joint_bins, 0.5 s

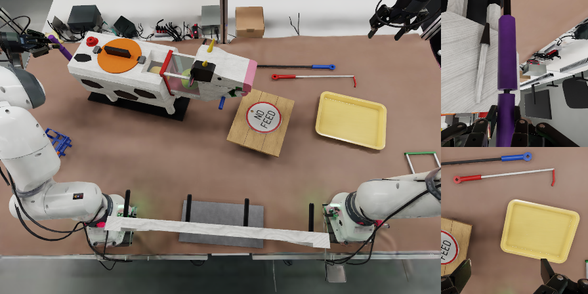R joints -2 -2 -2 -95 3 89 1, 533 -544 446, -8 5 -100, -7 -100 -4, 84. L joints 4 37 46 -84 -81 74 -56, 657 720 336, 38 -82 -42, 91 42 1, 22. Camera -85 10 1040, 35 2 -94, 0 -100 -2

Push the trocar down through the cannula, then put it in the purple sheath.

128 128 128 127 129 129 130 255 125 126 130 125 130 129 128 18
